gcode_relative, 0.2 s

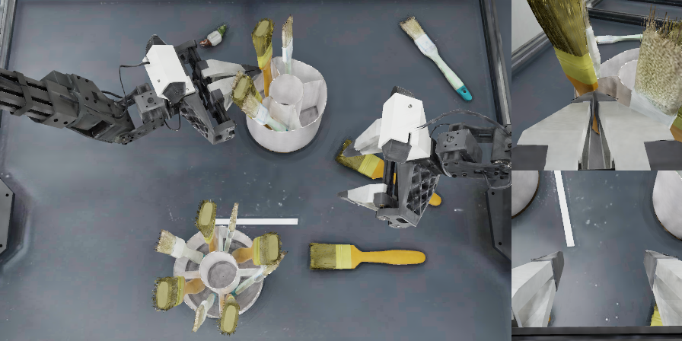R 48 -134 129, 8 72 -69, 98 -19 -9, 58. L 204 3 110, 41 -90 -12, -91 -42 1, 0. Camera -148 -4 822, 28 0 -96, -1 -100 0

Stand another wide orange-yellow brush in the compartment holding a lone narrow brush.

T1 G91 G1 X-21.3 Y-8.6 Z-11.7 A-7.1 B1.8 C1.7 S57.9
